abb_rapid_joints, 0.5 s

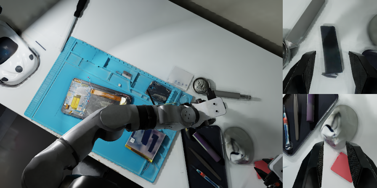R joints -62 -80 86 49 61 -24 78, 268 -298 108, 18 56 -81, 94 -33 -1, 27. L joints -76 -1 -76 51 -77 28 12, 353 -134 27, 49 -49 -72, -70 -71 1, 42. Camera 153 0 861, 17 9 -98, 49 -87 0
T_ROB_R: MoveAbsJ [-62.1,-80.1,86.0,49.3,60.9,-23.7,77.6], vmax, fine, tool0;
T_ROB_R: g_MoveTo 27.3;
T_ROB_L: MoveAbsJ [-76.5,-1.0,-76.3,51.3,-77.1,27.8,11.8], vmax, fine, tool0;
T_ROB_L: g_MoveTo 42.5;

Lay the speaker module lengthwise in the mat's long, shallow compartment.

T_ROB_R: g_MoveTo 27.1;
T_ROB_L: MoveAbsJ [-76.1,-1.0,-76.7,51.6,-76.9,27.6,11.6], vmax, fine, tool0;
T_ROB_L: g_MoveTo 43.7;
